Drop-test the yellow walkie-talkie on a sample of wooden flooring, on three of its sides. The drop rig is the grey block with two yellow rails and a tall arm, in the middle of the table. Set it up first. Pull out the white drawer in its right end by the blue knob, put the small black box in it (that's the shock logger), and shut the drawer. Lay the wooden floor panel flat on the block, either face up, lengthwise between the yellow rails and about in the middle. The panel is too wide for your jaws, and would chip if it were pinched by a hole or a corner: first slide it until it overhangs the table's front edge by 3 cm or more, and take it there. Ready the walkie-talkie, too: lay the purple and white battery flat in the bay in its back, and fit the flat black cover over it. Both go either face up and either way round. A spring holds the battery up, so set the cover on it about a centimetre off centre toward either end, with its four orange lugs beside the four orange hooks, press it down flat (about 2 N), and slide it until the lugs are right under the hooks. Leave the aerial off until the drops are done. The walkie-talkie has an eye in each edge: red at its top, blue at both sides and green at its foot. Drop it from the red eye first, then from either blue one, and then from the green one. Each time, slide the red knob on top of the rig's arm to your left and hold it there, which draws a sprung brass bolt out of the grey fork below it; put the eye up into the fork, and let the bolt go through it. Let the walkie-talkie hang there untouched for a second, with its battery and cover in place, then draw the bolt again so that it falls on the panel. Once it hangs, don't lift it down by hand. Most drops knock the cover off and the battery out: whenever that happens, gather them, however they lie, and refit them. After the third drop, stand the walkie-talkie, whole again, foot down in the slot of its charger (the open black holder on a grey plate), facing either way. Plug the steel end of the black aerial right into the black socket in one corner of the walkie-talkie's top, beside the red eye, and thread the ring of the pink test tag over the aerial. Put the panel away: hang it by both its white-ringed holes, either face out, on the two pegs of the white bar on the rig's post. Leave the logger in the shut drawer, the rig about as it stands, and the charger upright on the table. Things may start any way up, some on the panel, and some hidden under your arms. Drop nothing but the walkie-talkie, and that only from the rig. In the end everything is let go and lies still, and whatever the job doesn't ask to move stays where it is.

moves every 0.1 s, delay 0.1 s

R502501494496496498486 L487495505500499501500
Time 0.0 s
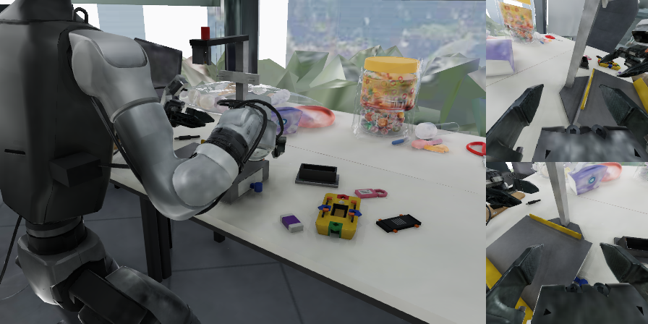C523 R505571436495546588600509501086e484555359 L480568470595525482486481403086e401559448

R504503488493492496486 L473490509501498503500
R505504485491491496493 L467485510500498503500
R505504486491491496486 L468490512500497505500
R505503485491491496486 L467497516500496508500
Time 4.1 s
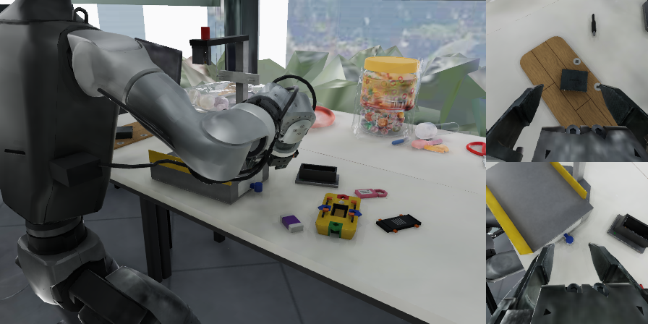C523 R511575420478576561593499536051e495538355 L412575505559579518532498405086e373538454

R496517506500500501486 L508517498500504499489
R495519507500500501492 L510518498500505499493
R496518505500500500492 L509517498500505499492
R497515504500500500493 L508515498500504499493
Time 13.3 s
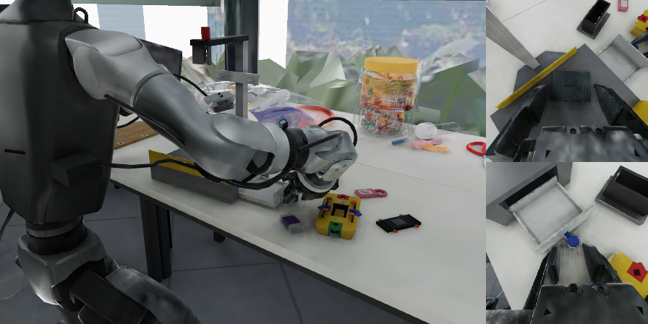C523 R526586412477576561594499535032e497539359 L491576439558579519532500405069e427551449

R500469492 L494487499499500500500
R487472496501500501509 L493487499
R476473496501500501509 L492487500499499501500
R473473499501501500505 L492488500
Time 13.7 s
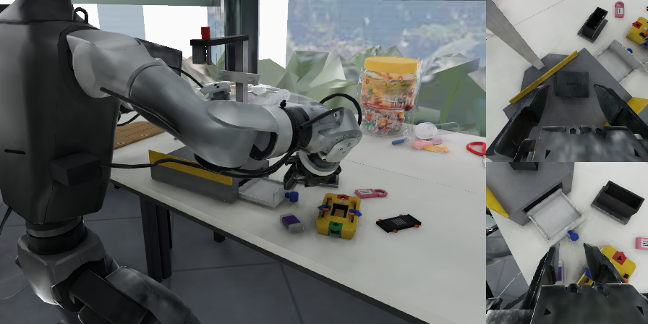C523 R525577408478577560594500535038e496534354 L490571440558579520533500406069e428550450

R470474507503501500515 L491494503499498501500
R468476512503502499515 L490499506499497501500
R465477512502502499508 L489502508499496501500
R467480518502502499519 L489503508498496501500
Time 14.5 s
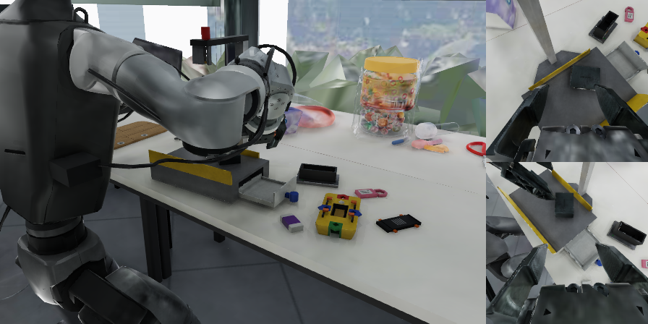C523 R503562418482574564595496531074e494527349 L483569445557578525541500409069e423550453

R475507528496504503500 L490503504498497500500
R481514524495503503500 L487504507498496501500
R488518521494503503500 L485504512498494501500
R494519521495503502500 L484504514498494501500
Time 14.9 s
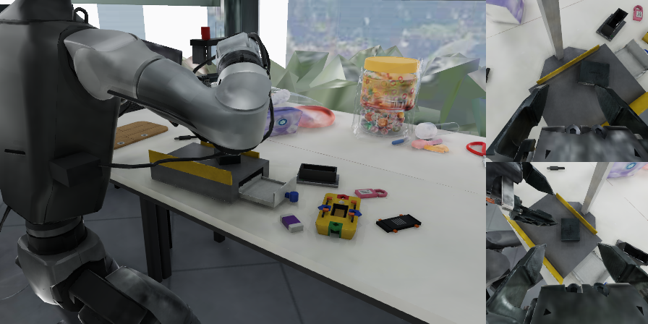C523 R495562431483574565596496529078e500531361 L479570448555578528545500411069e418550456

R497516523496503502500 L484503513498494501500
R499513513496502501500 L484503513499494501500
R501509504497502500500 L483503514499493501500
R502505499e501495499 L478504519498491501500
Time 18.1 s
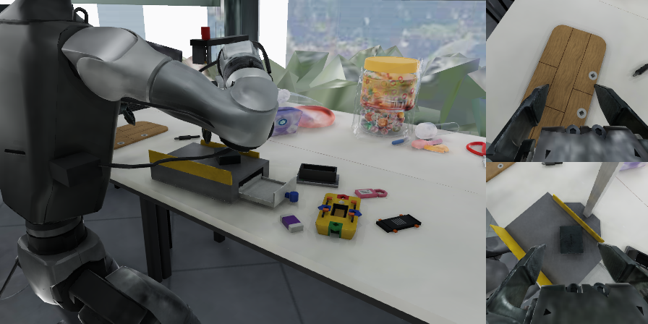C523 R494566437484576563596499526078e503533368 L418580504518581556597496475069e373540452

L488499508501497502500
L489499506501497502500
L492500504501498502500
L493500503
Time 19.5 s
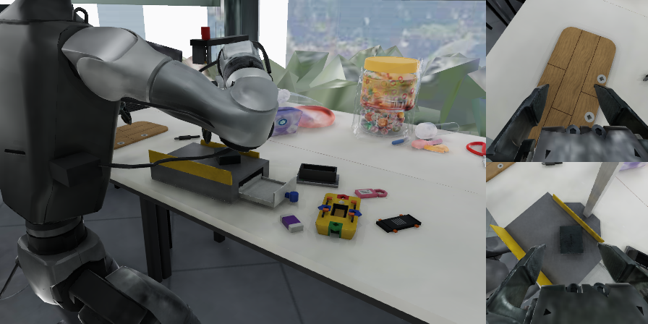C523 R494566437484576563596498526078e503533369 L414580506514581557598498478069e373541452

R499511506500499500489
R499514508500499500483
R499513508500499500488
R499511506500500500494
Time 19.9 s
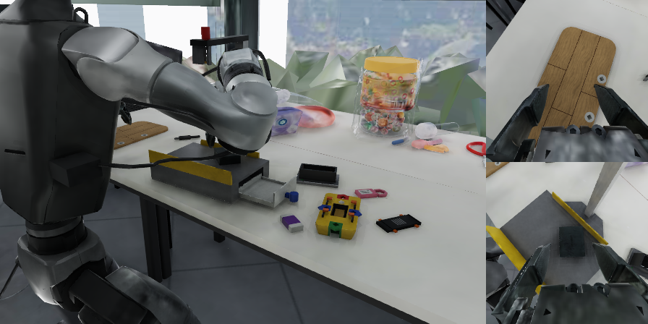C523 R494570439483576563596499527060e503535370 L414580506514581557598498478069e373541452

R499507504
R499506503
R500507502
R499508503
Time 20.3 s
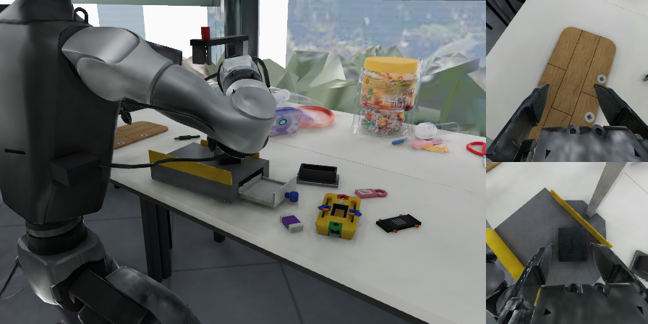C523 R493572440483576563596499527057e502536371 L414580506514581557598498478069e373541452

R499509503
R499508503
R499505501
R498502501
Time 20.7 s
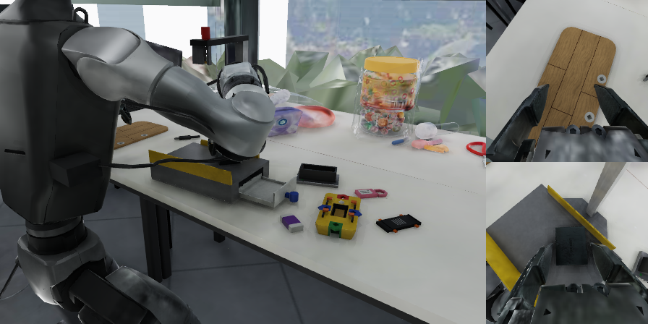C523 R494575441484576563596499526057e502538371 L414580506514581557598498478069e373541452

R498501500500499500460
R498501500500499500460
R499500500500499500460
R499500500500499500460
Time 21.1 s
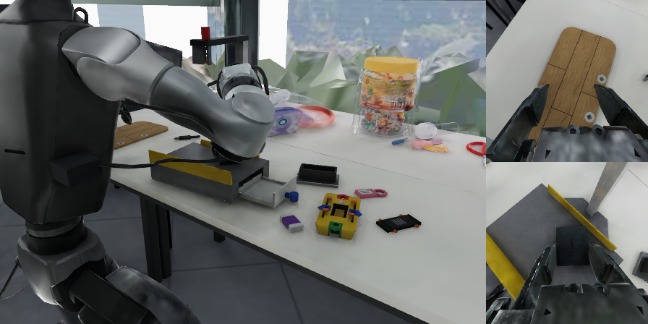C523 R493575441483576563596499527044e502538371 L414580506514581557598498478069e373541452

R499500500500499500460
hold
hold
hold
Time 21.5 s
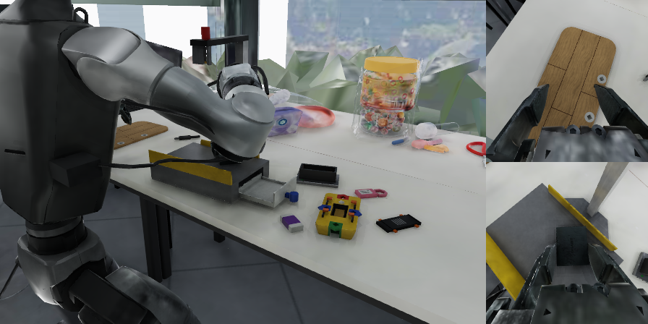C523 R493575441483576563596499527044e502538371 L414580506514581557598498478069e373541452

hold
R500494499
R501487498
R503482498500498500490
R503479499
R506487494501495500490
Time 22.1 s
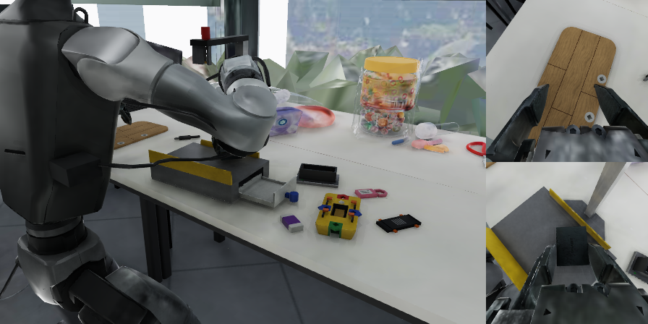C523 R494571440483576562596498529044e503535371 L414580506514581557598498478069e373541452

R509494490501492500490
R513498489502489499490
R513500490502489500490
R519503484501485500490
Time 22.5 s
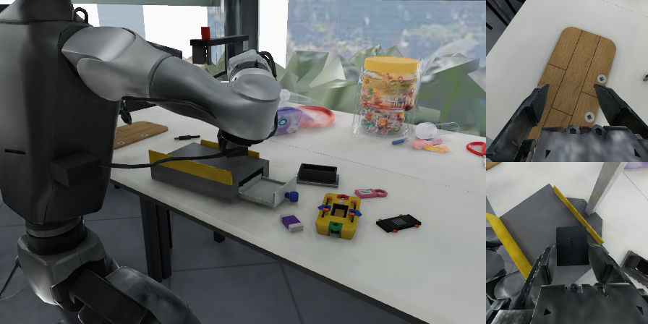C523 R497569437476576560592499538044e503531367 L414580506514581557598498478069e373541452

R524504479501480500490
R527504477501479499490
R525504479501482499490
R521503481501485499490
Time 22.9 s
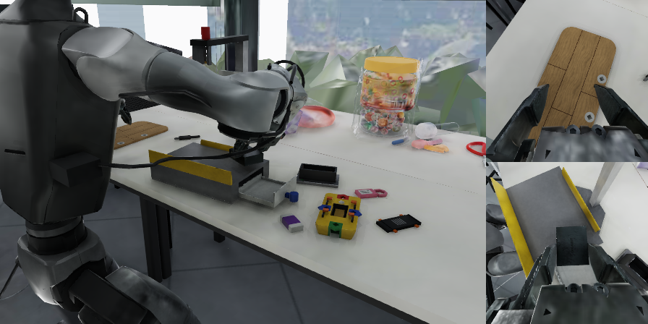C523 R505571429460575552580500560044e503528364 L414580506514581557598498478069e373541452

R514502488501492499490
R510501491501493499490
R509500493501493500490
R511500492501494500490
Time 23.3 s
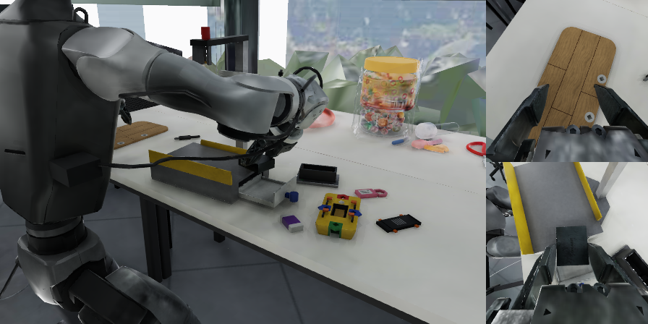C523 R509572426456576548573500568044e503529365 L414580506514581557598498478069e373541452

R511499494501495500490
R509499494501495500490
R508499495501496499490
R508500494501496499490
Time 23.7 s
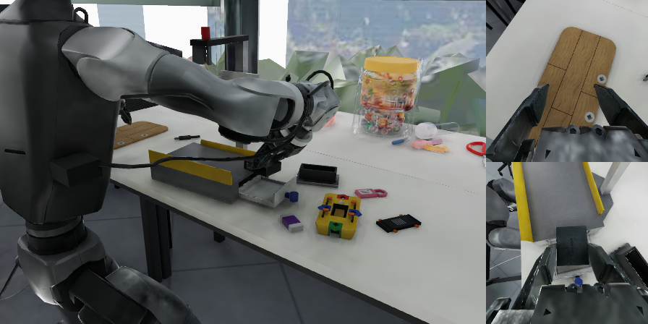C523 R511573423452576544568500573044e503530367 L414580506514581557598498478069e373541452

R507499496501496500490
R506498498
R504498499
R502498500
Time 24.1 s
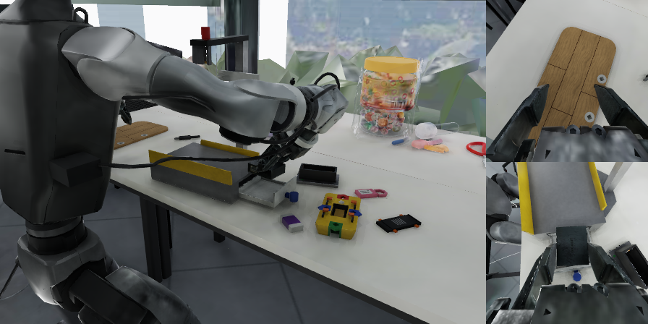C523 R513574422450576542565500576044e503531368 L414580506514581557598498478069e373541452

R502498501
R502498501
R502498501
R501498502
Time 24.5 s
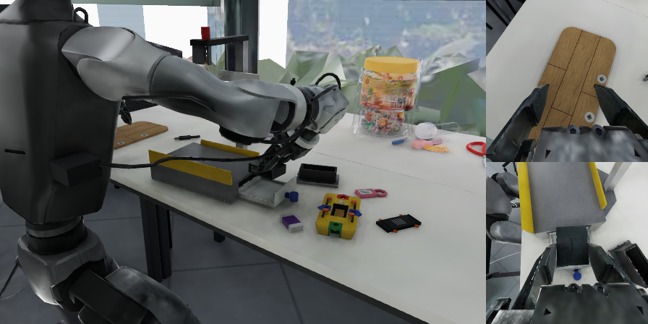C523 R513574421450576542565500576044e503531368 L414580506514581557598498478069e373541452

R501498502
R500498501
hold
hold
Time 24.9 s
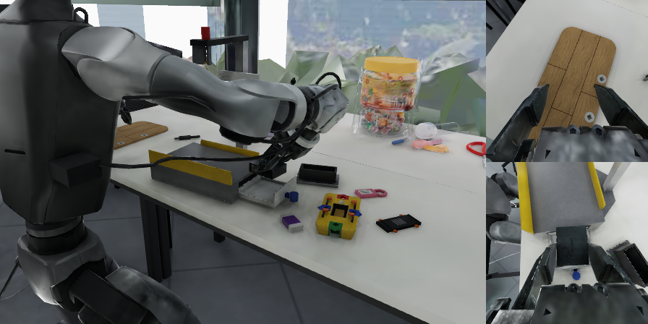C523 R513573422450576543565500576044e503531368 L414580506514581557598498478069e373541452

hold
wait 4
R500508500
R500515500
R501514500501500499490
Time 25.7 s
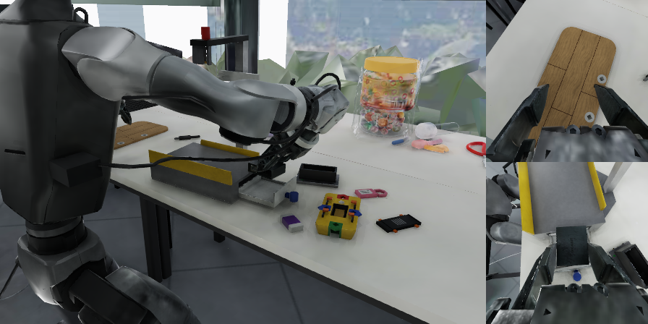C523 R513574422450575543565500576044e503531368 L414580506514581557598498478069e373541452

R501514499
R501513500
R500513500
R500509499e501498502
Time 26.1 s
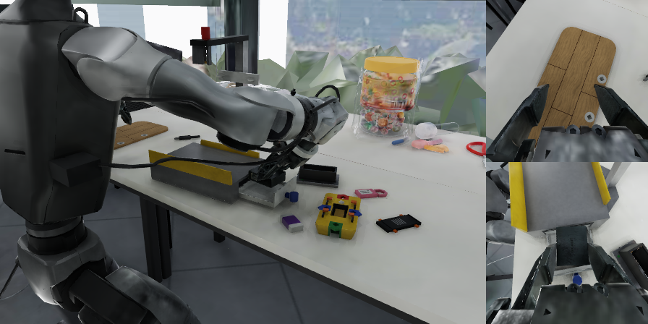C523 R513579422450575544565499576044e503533369 L414580506514581557598498478069e373541452

R500509499e501497502
R499509499
R499510499
R499510501
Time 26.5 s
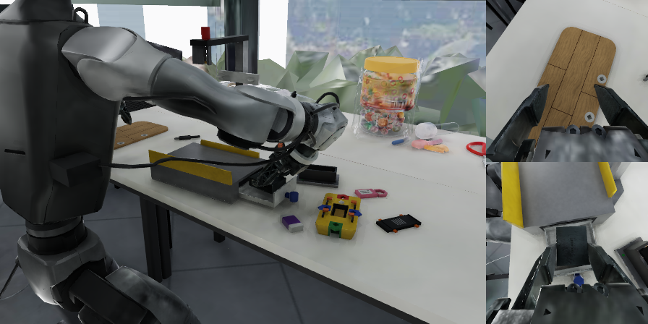C523 R513581422451575544565499576044e503533369 L414580506514581557598498478069e373541452

R499508500
R500505499
R500503499
R500503499499500500514
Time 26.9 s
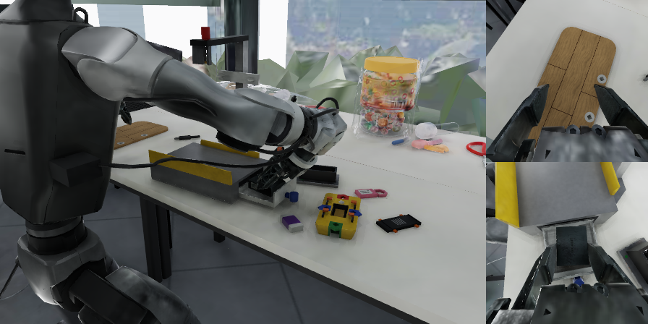C523 R513582422450575544565499576044e503534370 L414580506514581557598498478069e373541452

R500503499499500500509
R499502499499499500507
R499502499
hold
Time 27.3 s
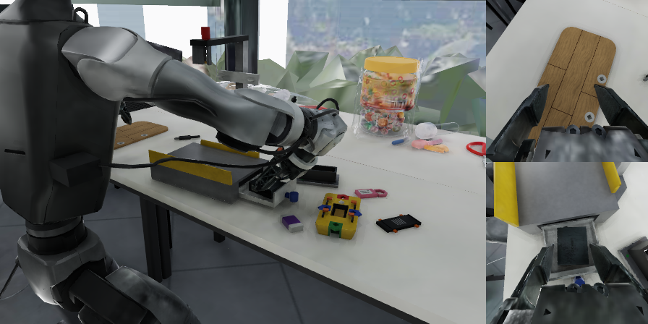C523 R513583422450575544565499576053e503534370 L414580506514581557598498478069e373541452

hold
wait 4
R501482500
R501465500
R508461495498507499480
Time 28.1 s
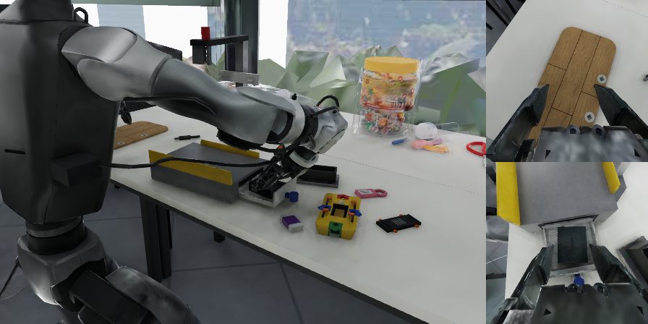C523 R514578421451576543565499576053e503531369 L414580506514581557598498478069e373541452

R515468490497513498480
R522486485495517497466
R525500483495518496475
R526515482494518496485
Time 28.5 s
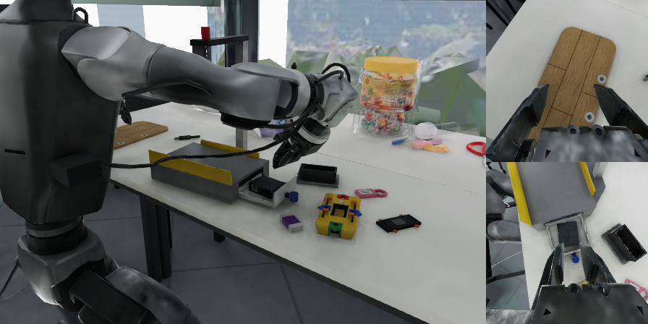C523 R520571417460580545575500566017e503525365 L414580506514581557598498478069e373541452

R528522482494519495500
R521519486496514496500
R512524490496510497500
R506529495497508498500
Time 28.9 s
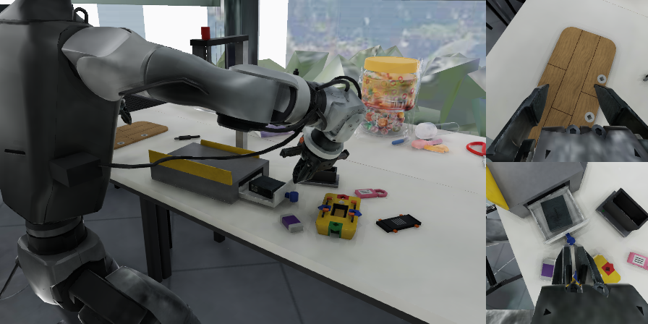C523 R527577412473584547585499552005e503526363 L414580506514581557598498478069e373541452

R494524503498506499500
R484515509498503499500
R475508514
R473507515
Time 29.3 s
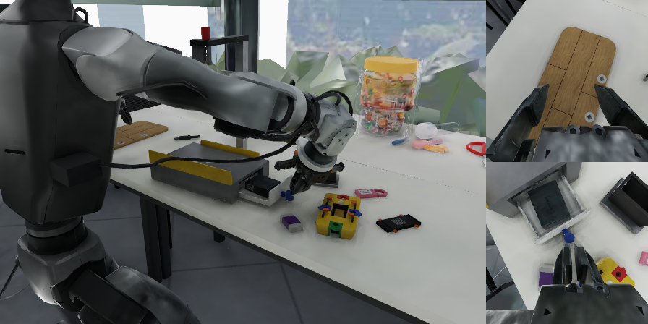C523 R525583414477585547588497548005e502528363 L414580506514581557598498478069e373541452

R476505510
R482500511
R486500509
R487500508
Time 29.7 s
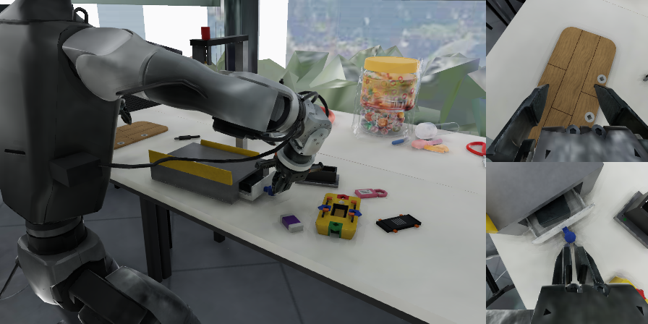C523 R518585418477586546588499547005e502528362 L414580506514581557598498478069e373541452

R489499507
R491499506
R492499506
R492499506
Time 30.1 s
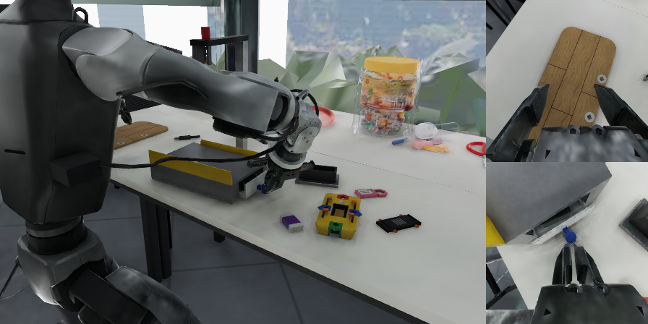C523 R514585420477586545588499547005e502528362 L414580506514581557598498478069e373541452

R491499506
R492499506
R494499504
R497499503
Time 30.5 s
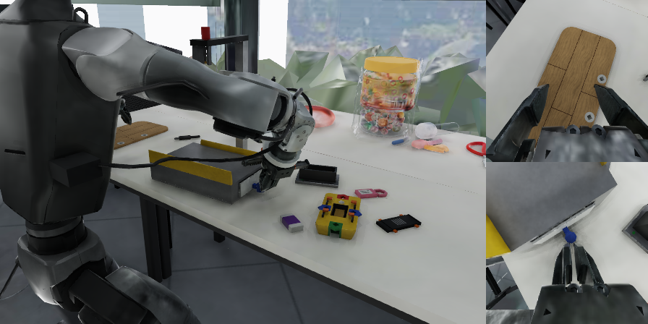C523 R512585421477586545588499547005e502528363 L414580506514581557598498478069e373541452

R498499502
R498499502
R498499502
R499499502
R499499501
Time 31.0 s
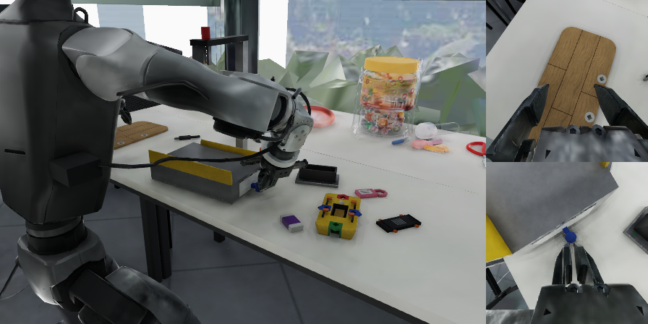C523 R512585421477586545588499547005e502527363 L414580506514581557598498478069e373541452

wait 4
R508487496 L500505500
R515475491501500500500 L500510500
R516475490 L500511501
R512472493504502502540 L500512501500499499500
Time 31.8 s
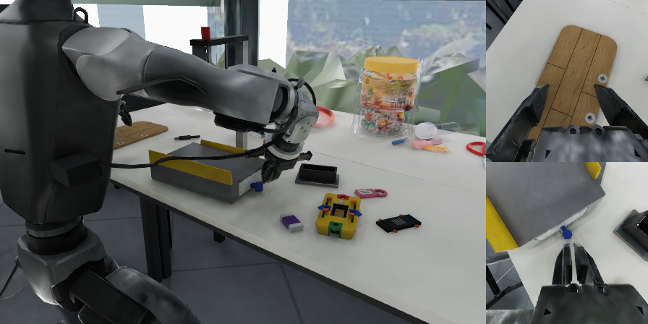C523 R514580420477585547588498547005e502525361 L414582506514581557597498478069e373542451

R508466496507502504540 L500512501
R506460498509502505528 L500512501
R505459500510502505540 L500510501e504509496
R506459499510502505536 L500509500e504509496
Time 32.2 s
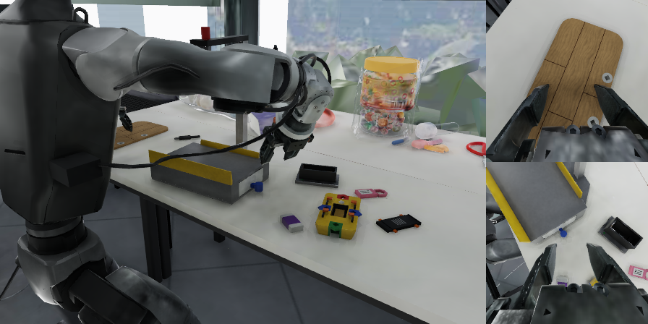C523 R517568419474580554589498546052e501518358 L415586506515581557598497479069e374544450

R506459499510502505521 L500507500
R506458499510502506510 L500504502
R506458499510503506506 L500506501
R507458499510503506500 L501507500
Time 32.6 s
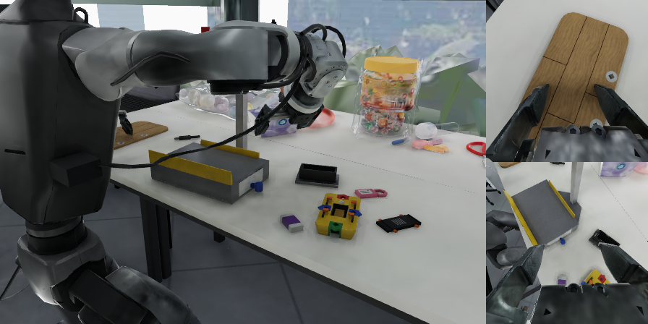C523 R518553419470571563589498545083e499513356 L414588506515580558598498479069e375546450

R505473499506502503500 L501507498
R504488499503502501500 L501507496
R504497498 L491507491
R504499498 L482507486
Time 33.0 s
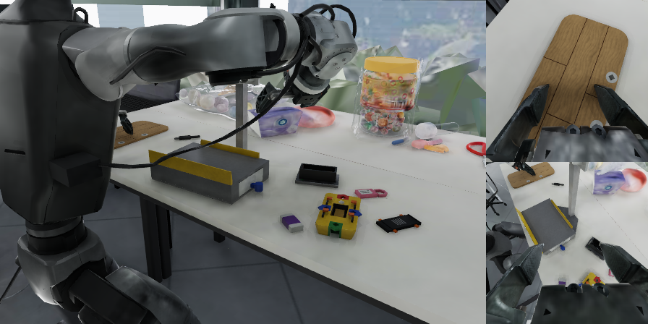C523 R519545419468565569590498544085e499510356 L414588507515579559598497479069e375546449

R503500498 L475506482497501502500
R504500498 L474505482497501502500
R503500498 L476505483497502502500
R502500498 L480503485
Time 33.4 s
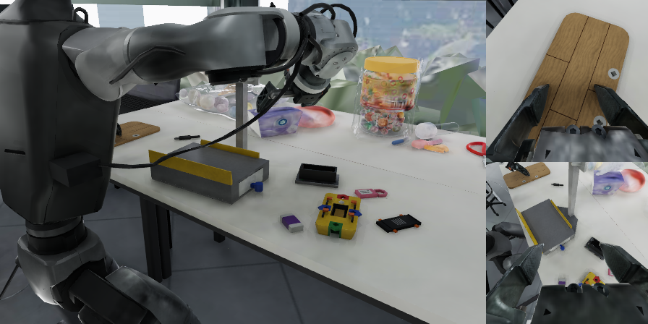C523 R519545419469565569590498543085e498510356 L406588504515579559598497479069e369544444

L483503487
L489504491
L490504492
L489505492
